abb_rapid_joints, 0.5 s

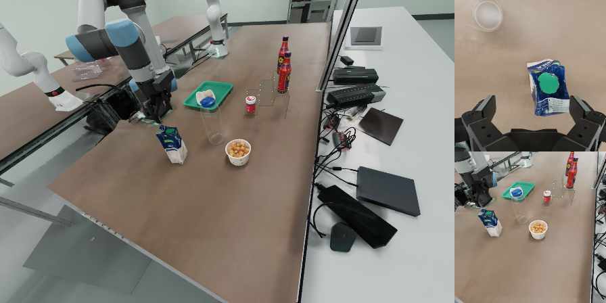R joints -229 -94 111 -107 -90 -59, 396 -243 251, 1 0 -100, 18 -98 0, 85. Camera 884 -616 622, -34 55 -76, 91 39 -12
MoveAbsJ [-228.5,-94.2,111.4,-107.4,-89.6,-58.7], vmax, fine, tool0;
g_MoveTo 84.9;

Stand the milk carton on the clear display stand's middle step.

MoveAbsJ [-231.2,-91.3,110.5,-108.8,-90.1,-67.1], vmax, fine, tool0;
